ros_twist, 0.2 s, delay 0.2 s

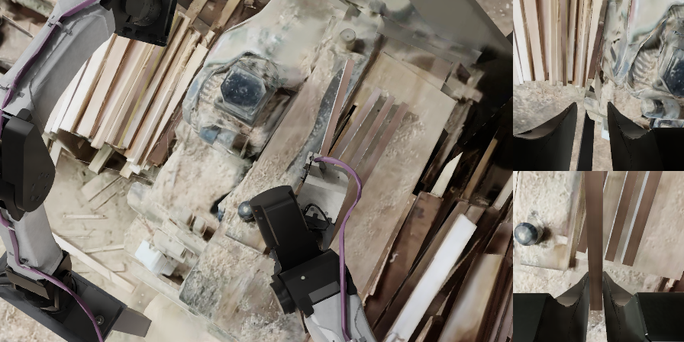R 266 10 443, 54 17 -82, 25 -97 -4, 11. L 425 375 481, 42 12 -90, 26 -96 -1, 29. Camera 73 -29 1392, 25 15 -96, 52 -86 0

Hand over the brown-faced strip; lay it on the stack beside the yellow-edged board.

right_twist: {linear: {x: -0.015, y: 0.030, z: 0.003}, angular: {x: -0.02, y: -0.06, z: 0.09}}
right_gripper: {position: 0.000}
left_twist: {linear: {x: -0.033, y: -0.110, z: 0.031}, angular: {x: -0.03, y: 0.00, z: 0.07}}
left_gripper: {position: 0.030}
